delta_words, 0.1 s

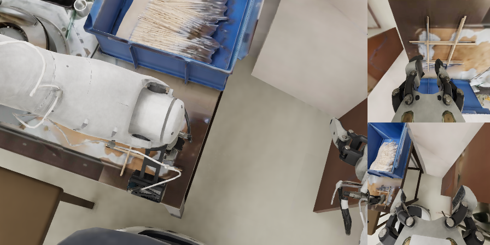R 301 713 167, 13 60 79, 99 2 -17, 120. L -47 940 182, 3 100 -1, -95 3 30, 28. Camera 996, 0 97 24, 100 0 0

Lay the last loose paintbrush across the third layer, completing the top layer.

L left 4 up 45 away 3 tipaway 0 open 27
